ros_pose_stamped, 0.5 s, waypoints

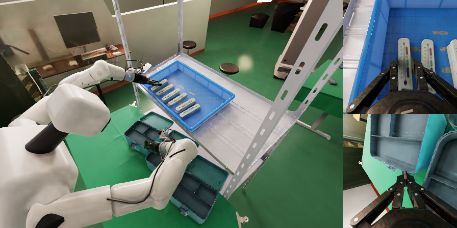R 424 38 142, -9 70 -71, 37 -63 -68, 0. L 745 316 321, 81 2 -59, 3 -100 2, 30. Camera 178 -517 1047, 44 54 -72, 77 -64 0
right_pose: {position: {x: 0.4239, y: 0.0382, z: 0.1421}, orientation: {x: -0.904, y: -0.194, z: -0.032, w: 0.381}}
right_gripper: {position: 0.0000}
left_pose: {position: {x: 0.7452, y: 0.3162, z: 0.3214}, orientation: {x: 0.890, y: 0.018, z: 0.455, w: 0.000}}
left_gripper: {position: 0.0303}

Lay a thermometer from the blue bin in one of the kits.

right_pose: {position: {x: 0.4240, y: 0.0381, z: 0.1420}, orientation: {x: -0.904, y: -0.193, z: -0.032, w: 0.381}}
left_pose: {position: {x: 0.6897, y: 0.2836, z: 0.3866}, orientation: {x: 0.895, y: -0.095, z: 0.434, w: 0.043}}
left_gripper: {position: 0.0188}
